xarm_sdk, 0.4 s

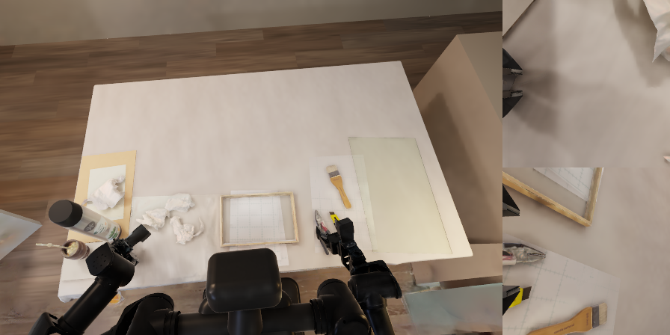R 270 -318 88, 73 17 -66, 23 -97 0, 69. L 216 438 14, 0 0 -100, -75 -66 0, 16. Camera 63 -27 1184, 40 -2 -92, -8 -100 -1
right.set_servo_cartesian([270.2, -318.4, 88.1, -179.6, -48.8, 12.9])
right.set_gripper_position(551)
left.set_servo_cartesian([216.4, 438.4, 14.2, -179.8, 0.1, -48.4])
left.set_gripper_position(131)

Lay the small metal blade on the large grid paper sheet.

right.set_servo_cartesian([286.5, -274.6, 90.9, -179.3, -48.7, 26.1])
right.set_gripper_position(432)
left.set_servo_cartesian([217.4, 435.3, 54.9, -179.9, -0.1, -49.7])
left.set_gripper_position(0)
